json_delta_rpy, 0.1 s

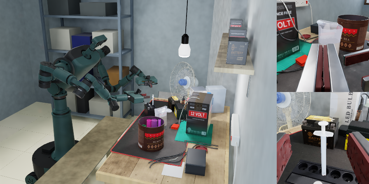R 539 -3 160, 64 76 -11, 76 -65 -1, 40. L 547 75 211, 58 -81 -5, -81 -58 1, 0. Camera 1080 -1681 832, -32 88 -34, 94 34 0

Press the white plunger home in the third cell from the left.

{"done": true}
